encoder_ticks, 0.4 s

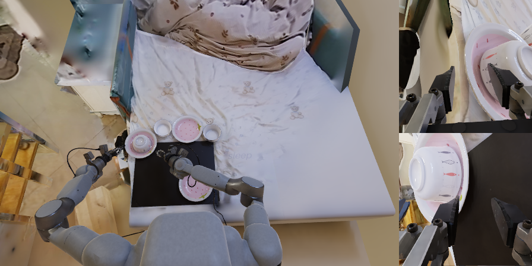R joints -21 79 -49 69 122 7 28, 540 194 75, 49 54 -69, -24 -67 -70, 38. L joints 20 -34 54 -50 -109 4 28, 594 428 66, 71 -37 -59, 0 -85 53, 37. Camera 60 -20 1367, 43 -3 -90, -4 -100 1
1804,2952,1490,2831,3436,2124,2364,38,2280,1656,2666,1478,810,2096,2370,37

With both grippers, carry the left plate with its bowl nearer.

1804,2952,1490,2831,3436,2124,2364,36,2271,1591,2668,1563,816,2105,2388,36
